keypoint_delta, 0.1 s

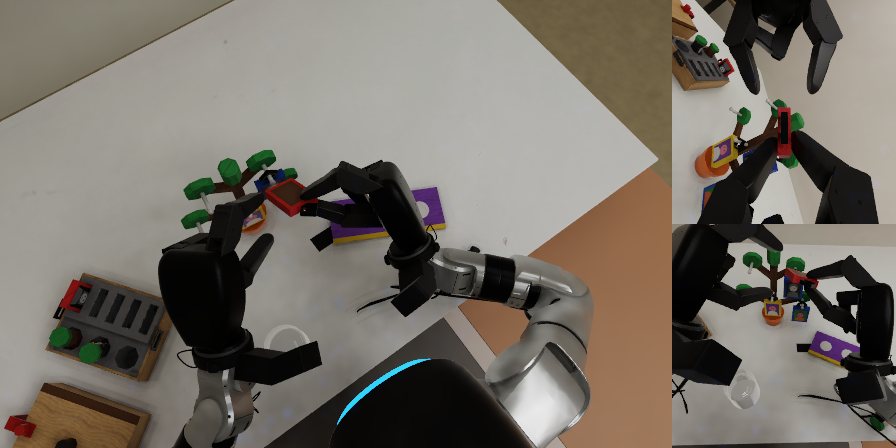R -42 538 218, -99 8 11, -1 -86 50, 10, tips -5 89 144, 3 118 142, -47 55 75. L -96 517 183, 35 46 82, -3 -86 50, 54, tips 14 70 136, 15 140 133, 55 59 66. Camera 765, -1 95 32, 100 1 0

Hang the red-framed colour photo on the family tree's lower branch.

R500500498500495504500508496i500500500 L511513516492495507490508500t500501500i500500500m500500500
